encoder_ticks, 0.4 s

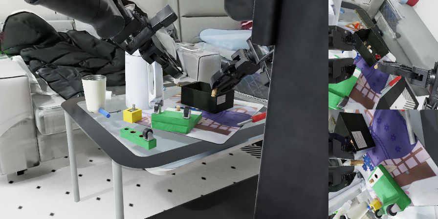R joints -56 -52 142 -127 108 52 62, 241 -124 111, 65 25 -72, 2 94 34, 14. L joints -41 63 -82 -122 3 4 -23, 290 12 177, 12 -80 -59, -86 22 -46, 15. Camera -527 573 387, 80 -50 -33, -53 -85 0
1412,1462,3659,601,3279,2635,2755,14,1577,2767,1114,656,2080,2089,1790,15

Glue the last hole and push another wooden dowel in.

1367,1582,3593,624,3273,2443,2897,0,1581,2779,1113,645,2066,2083,1804,0
